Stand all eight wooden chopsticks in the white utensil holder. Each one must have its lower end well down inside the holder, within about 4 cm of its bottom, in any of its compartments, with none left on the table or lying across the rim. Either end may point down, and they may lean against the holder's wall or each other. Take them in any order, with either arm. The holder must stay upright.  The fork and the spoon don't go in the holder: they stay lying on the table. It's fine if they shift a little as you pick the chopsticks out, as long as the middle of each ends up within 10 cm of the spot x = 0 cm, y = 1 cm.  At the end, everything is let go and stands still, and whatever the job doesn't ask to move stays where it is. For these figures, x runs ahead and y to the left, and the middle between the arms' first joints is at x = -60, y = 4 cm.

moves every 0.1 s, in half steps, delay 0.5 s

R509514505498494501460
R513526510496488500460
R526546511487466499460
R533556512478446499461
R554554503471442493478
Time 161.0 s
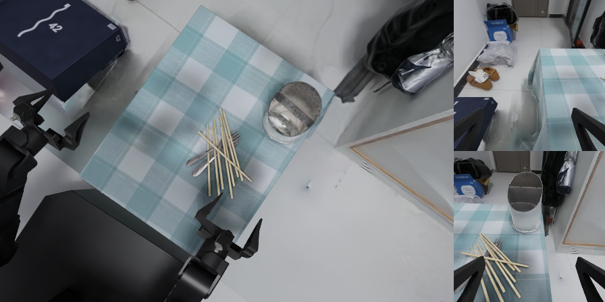C585 R509687234553532579583498445100e459715136 L412689294552536577583499445099e342715210

R551542508473436494492
R546542511473436494500
R543548510471434497500
R541552511471434499500
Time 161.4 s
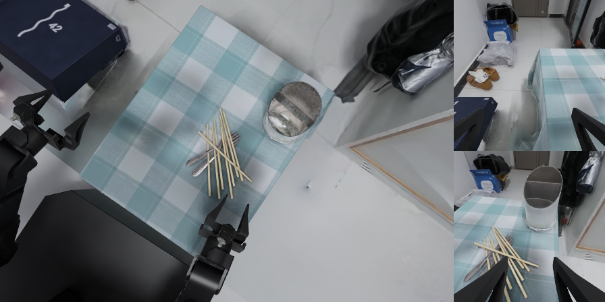C585 R508693237535536587593498464042e468712132 L412689294552536577583499445099e342715210

R550552511471438497500
R551556513471442499500
R552556515472446501500
R548552516477468503500
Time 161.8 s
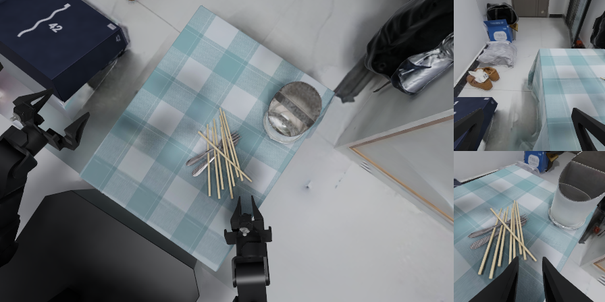C585 R512700238492550586598491515025e496696127 L412689294552536577583499445099e342715210

R526542526489484509500
R501520523498494510500e505480548
R499498513501500506500e506484515
R502496504
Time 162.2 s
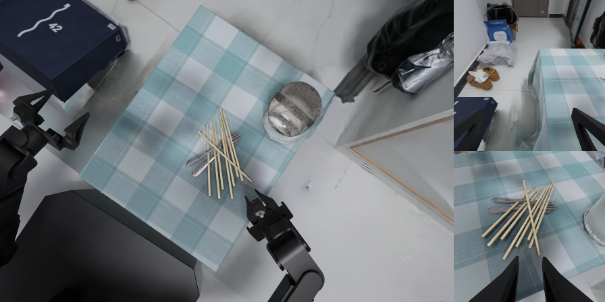C585 R518709239457565562578493562025e514679141 L412689294552536577583499445099e342715210

R507494501
R505492502
R505492502
R504494500
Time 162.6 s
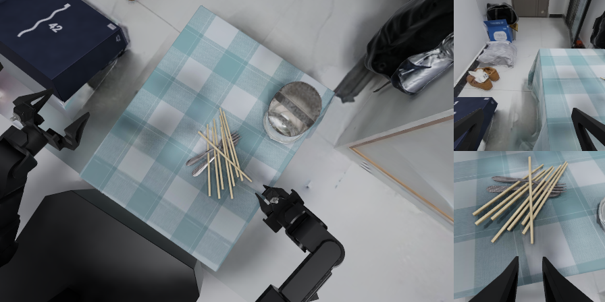C585 R522717242448568551570501571025e517673156 L412689294552536577583499445099e342715210

R504496500
hold
hold
hold
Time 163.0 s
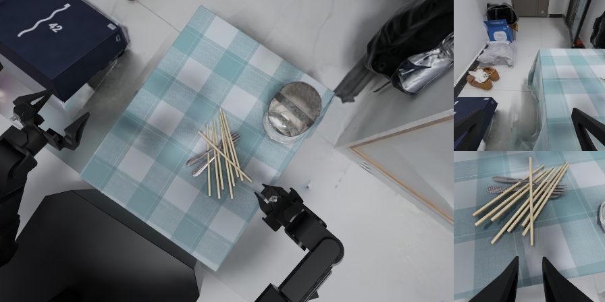C585 R522717242448568551570500571025e517672157 L412689294552536577583499445099e342715210

hold
hold
R495512504
R489520511
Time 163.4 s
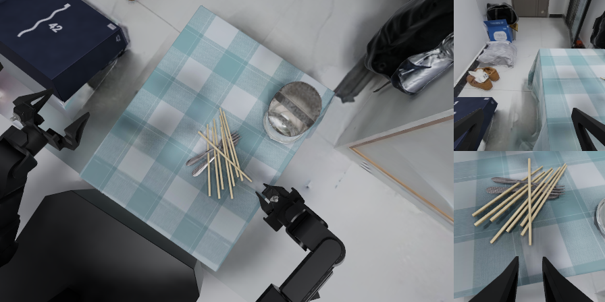C585 R523716242448568551570500571025e518672157 L412689294552536577583499445099e342715210

R477532523502498504500
R469544529502496504500e505484526
R462536529500494504500e505482526
R472526516497494499500
R488512512
R484508509
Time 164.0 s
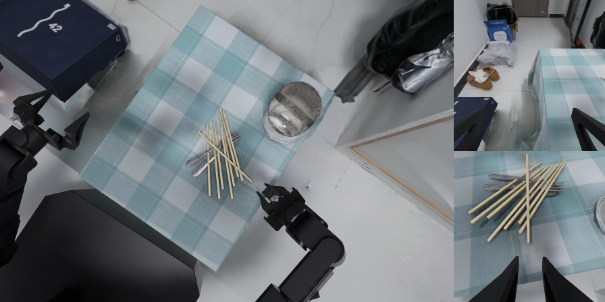C585 R524718243449569552571499571025e518671157 L412689294552536577583499445099e342715210

R482506508
R482506508
R482506508
R482504510
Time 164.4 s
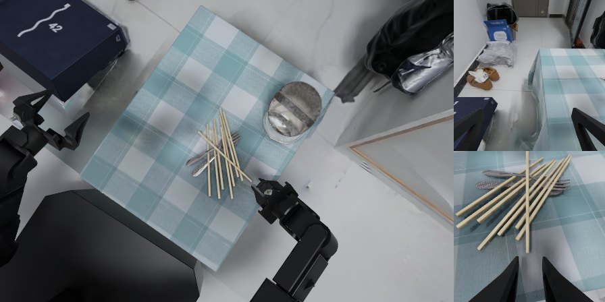C585 R521724246448568552570499571025e518669160 L412689294552536577583499445099e342715210

R485504506
R492504501
R497504499
R497506497
R499504498
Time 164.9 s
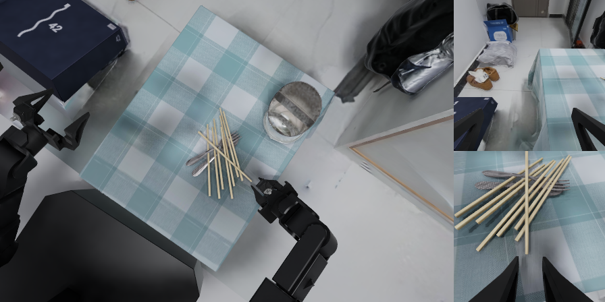C585 R520724247448568552570499571025e518669160 L412689294552536577583499445099e342715210

hold
hold
hold
R493508505
R485514511
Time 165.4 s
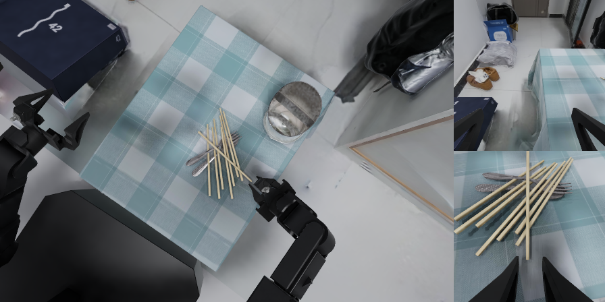C585 R519724247447568551570499572025e518670161 L412689294552536577583499445099e342715210

R481518510
R482520508e501494513
R491516504e505486511
R499510498
R510496504
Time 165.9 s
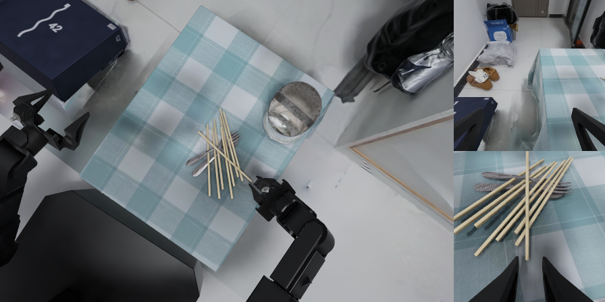C585 R519725248448568552570499572025e518670161 L412689294552536577583499445099e342715210

R512492503
R514490503502502499475
R514490503502502499475e508484503
R516492502499502498488
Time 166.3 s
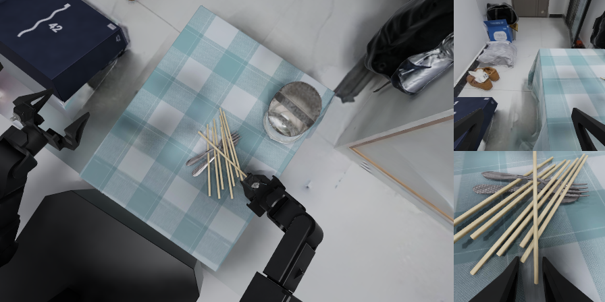C585 R513730250446567550569500573025e517671163 L412689294552536577583499445099e342715210

R515490500499500498495
R513490501499502498495
R508494499499502498495
R504474500
